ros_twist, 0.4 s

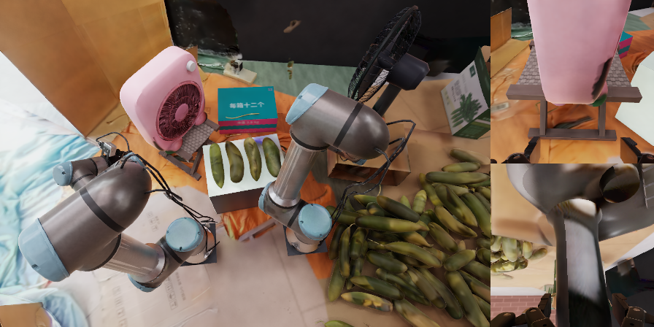R 427 -585 373, 22 -85 -49, 97 23 3, 71. L 362 450 319, 54 -46 -71, -64 -77 1, 87. Camera -196 16 1249, 46 -2 -89, -9 -100 -2

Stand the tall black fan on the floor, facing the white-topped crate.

right_twist: {linear: {x: 0.084, y: 0.142, z: -0.004}, angular: {x: 0.00, y: 0.00, z: 0.65}}
right_gripper: {position: 0.031}
left_twist: {linear: {x: 0.000, y: 0.000, z: 0.000}, angular: {x: 0.00, y: 0.00, z: 0.00}}
left_gripper: {position: 0.087}
